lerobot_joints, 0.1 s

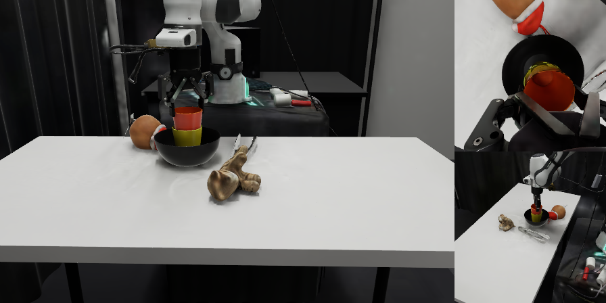R joints -3 9 -5 -140 -3 151 -39, 483 -72 127, 0 0 -100, -54 84 0, 77. Camera 1425 80 373, -94 -5 -34, -5 100 -1
{"j1.pos": -3.4, "j2.pos": 9.3, "j3.pos": -5.4, "j4.pos": -139.8, "j5.pos": -2.6, "j6.pos": 150.6, "j7.pos": -39.2, "grip.pos": 90}

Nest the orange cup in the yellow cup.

{"j1.pos": -3.5, "j2.pos": 11.3, "j3.pos": -5.3, "j4.pos": -139.7, "j5.pos": -2.1, "j6.pos": 152.5, "j7.pos": -39.6, "grip.pos": 43}
